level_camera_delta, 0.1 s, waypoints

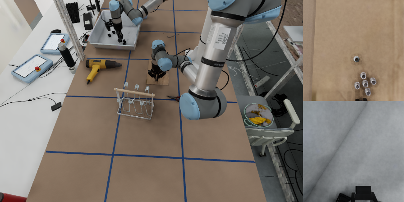R -274 959 1324, 0 100 0, -44 0 90, 26. L 39 976 877, 0 100 0, 100 0 -5, 8. Camera 1000, 0 82 57, 100 0 0

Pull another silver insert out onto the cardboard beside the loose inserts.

R500502499500500500474 L499501500500500500492
